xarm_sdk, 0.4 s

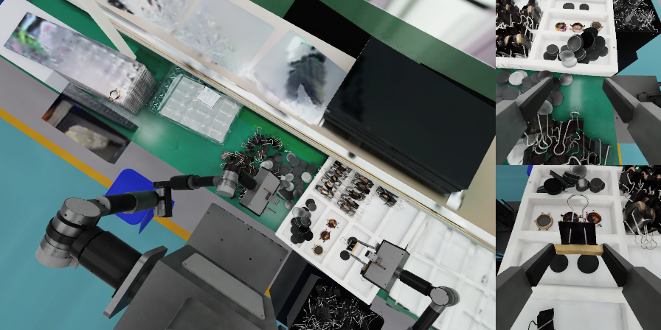R 371 -375 97, 2 64 -77, 100 -3 1, 52. L 351 -31 130, 0 -64 -77, -100 0 0, 57. Camera 274 38 1190, 14 10 -99, 53 -85 -1
right.set_servo_cartesian([371.0, -374.6, 96.6, 179.6, -39.9, 88.6])
right.set_gripper_position(541)
left.set_servo_cartesian([351.3, -31.3, 130.3, -180.0, -40.1, -90.1])
left.set_gripper_position(589)

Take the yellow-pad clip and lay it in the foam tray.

right.set_servo_cartesian([382.6, -484.7, 87.5, 180.3, -41.7, 86.5])
right.set_gripper_position(119)
left.set_servo_cartesian([352.3, -28.4, 130.6, -179.8, -40.0, -90.2])
left.set_gripper_position(584)
